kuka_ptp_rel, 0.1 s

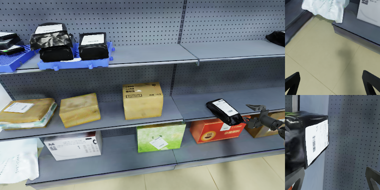R joints 40 -27 -61 78 50 38 1, 192 -890 -320, 91 -35 -22, 21 -6 98, 89. L joints -6 8 0 -97 0 40 -1, 596 282 -472, 78 8 -62, -1 -99 -14, 90. Torso joints -442. Base. Head -44 37. Camera 176 7 275, 58 -55 -60, -69 -72 0

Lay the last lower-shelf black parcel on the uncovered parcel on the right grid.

R: PTP_REL {A1 -1.72, A2 0.89, A3 1.65, A4 -3.87, A5 4.34, A6 0.93, A7 -7.70}
R: GRIP(90.0)
